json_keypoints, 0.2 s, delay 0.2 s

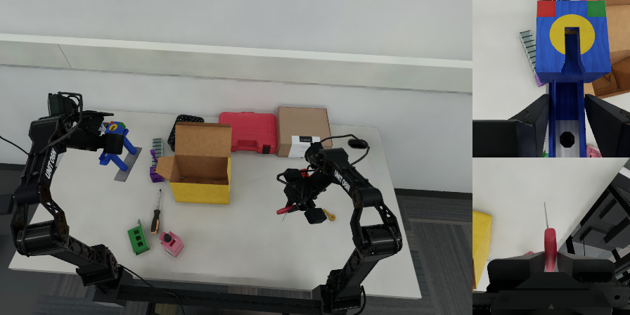R 250 -197 278, -26 43 -86, -90 -42 5, 14. L 357 386 391, 50 -25 -83, -16 -97 19, 30. Camera -138 -41 1136, 55 3 -84, 9 -100 2
{"right": {"points": [280.8, -248.9, 381.4, 265.5, -189.5, 276.8, 234.7, -203.9, 278.7]}, "left": {"points": [297.0, 415.6, 490.5, 352.6, 361.8, 395.5, 360.8, 409.9, 386.0]}}

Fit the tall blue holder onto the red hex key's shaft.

{"right": {"points": [280.7, -248.9, 381.3, 259.1, -192.5, 277.1, 241.0, -201.0, 278.2]}, "left": {"points": [299.0, 370.5, 482.3, 352.1, 327.3, 383.2, 357.2, 346.3, 379.7]}}
